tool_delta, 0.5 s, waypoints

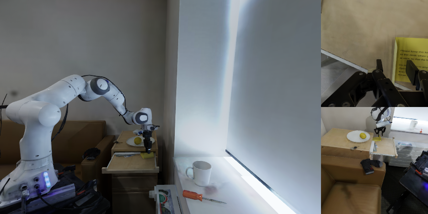R -91 519 1196, 6 98 -18, -40 19 90, 42. Camera 732, 0 13 99, 100 -2 0

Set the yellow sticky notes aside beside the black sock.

R492506526496498499500
